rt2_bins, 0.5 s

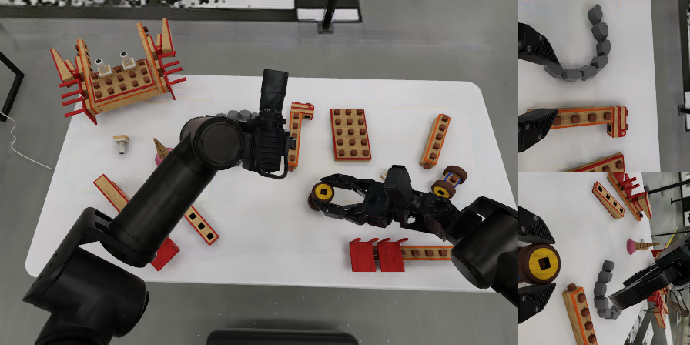R 450 -55 66, 35 79 -49, 91 -40 1, 51. L 572 63 93, 50 -6 -86, -10 -99 0, 57. Camera 213 86 740, 39 1 -92, 2 -100 0

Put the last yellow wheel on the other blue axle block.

0 131 116 143 78 93 152 230 128 128 128 128 128 128 114
